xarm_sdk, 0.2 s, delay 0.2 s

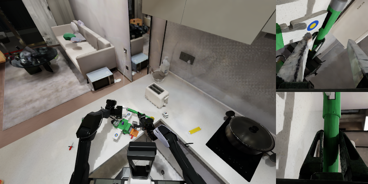R 537 23 80, 87 49 -11, 16 -7 98, 21. L 516 139 130, 49 -57 -65, 79 -2 61, 56. Camera -50 2 966, 70 3 -72, 4 -100 0
right.set_servo_cartesian([536.9, 23.4, 79.6, 96.3, -8.2, 118.3])
right.set_gripper_position(174)
left.set_servo_cartesian([516.1, 138.8, 129.6, 136.8, 26.4, 66.0])
left.set_gripper_position(473)

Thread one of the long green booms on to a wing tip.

right.set_servo_cartesian([536.9, 23.1, 76.0, 96.4, -8.2, 118.2])
right.set_gripper_position(71)
left.set_servo_cartesian([516.1, 138.8, 129.6, 136.9, 26.4, 66.0])
left.set_gripper_position(470)
